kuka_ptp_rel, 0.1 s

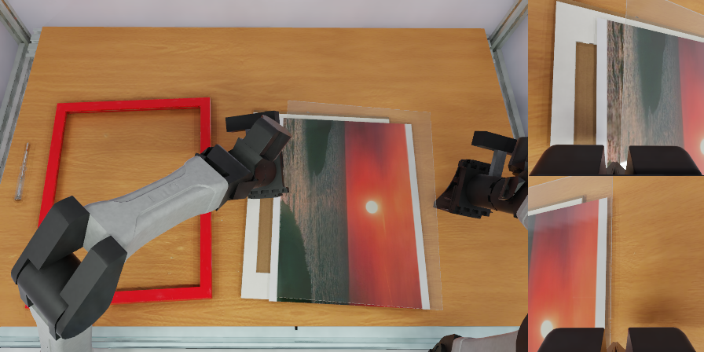R joints -22 92 52 -28 -27 -9, 306 -353 43, 48 29 -83, -4 -94 -35, 0. L joints -43 115 82 -23 -2 -44, 332 -37 52, 43 -35 -83, -6 -93 36, 0. Camera 18 5 843, 40 -1 -92, 0 -100 2

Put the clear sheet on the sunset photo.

R: PTP_REL {A1 -0.10, A2 0.19, A3 -0.30, A4 0.33, A5 -0.16, A6 -0.11}
L: PTP_REL {A1 -0.05, A2 0.09, A3 -0.34, A4 0.44, A5 -0.07, A6 -0.08}
